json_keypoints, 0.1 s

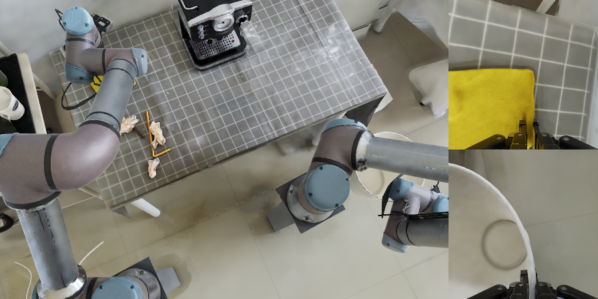R -150 -660 488, 23 -6 -97, -93 27 -23, 5. L 758 88 763, 21 1 -98, 98 5 21, 9. Camera -28 20 1983, 23 -12 -96, -47 -88 0
{"right": {"points": [-177.3, -653.0, 604.5, -138.4, -663.1, 490.7, -162.1, -656.2, 484.8]}, "left": {"points": [732.7, 86.8, 880.1, 772.0, 89.1, 765.8, 743.9, 87.6, 759.7]}}

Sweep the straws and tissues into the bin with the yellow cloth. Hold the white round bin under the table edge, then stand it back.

{"right": {"points": [-174.2, -648.1, 720.2, -138.0, -659.2, 605.9, -156.6, -653.3, 601.2]}, "left": {"points": [731.0, 96.0, 878.8, 767.1, 99.4, 763.9, 747.5, 97.8, 759.5]}}
